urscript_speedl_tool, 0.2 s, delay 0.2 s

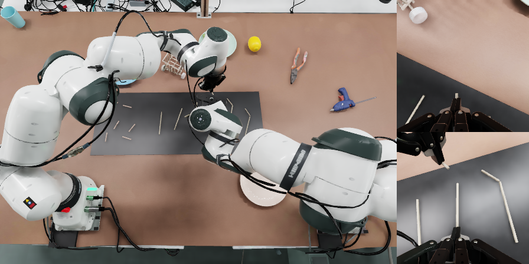R 49 1000 452, 13 90 42, 95 0 -30, 3. L 58 957 578, -1 100 2, 89 0 46, 3. Camera 1017, 0 93 36, 100 0 0

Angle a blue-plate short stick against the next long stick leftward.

speedl(in_tool([0.000, 0.000, 0.000, 0.00, 0.00, 0.00]), a=5) # right
rq_move(255) # right
speedl(in_tool([-0.002, 0.002, 0.038, 0.01, 0.01, -0.01]), a=5) # left
rq_move(254) # left
